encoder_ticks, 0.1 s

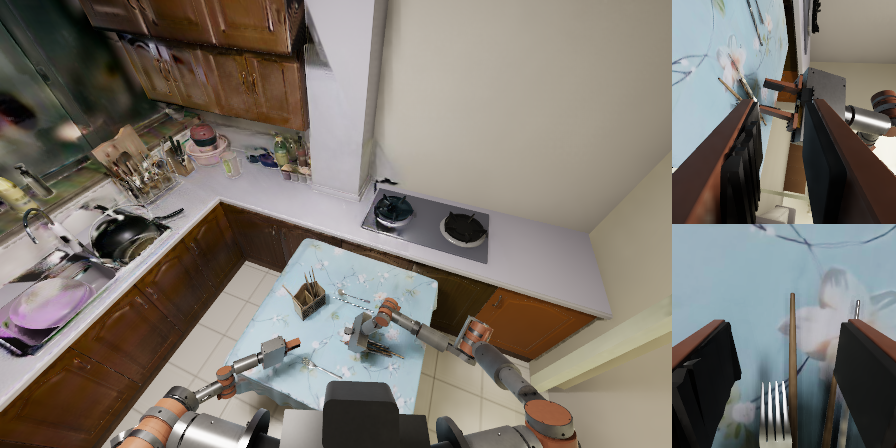R joints -46 81 34 -76 47 71 -16, 416 -8 77, 10 40 -91, 97 -23 1, 42. L joints -63 -58 121 -112 44 -11 -144, 360 213 152, 48 -85 -21, 10 -18 98, 17. Camera -71 32 1318, 69 3 -72, 3 -100 0
1520,2969,2440,1187,2581,2854,1864,42,1326,1392,3427,768,2553,1926,411,17

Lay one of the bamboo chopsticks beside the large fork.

1510,2966,2441,1206,2578,2833,1848,42,1326,1392,3427,768,2553,1926,411,16
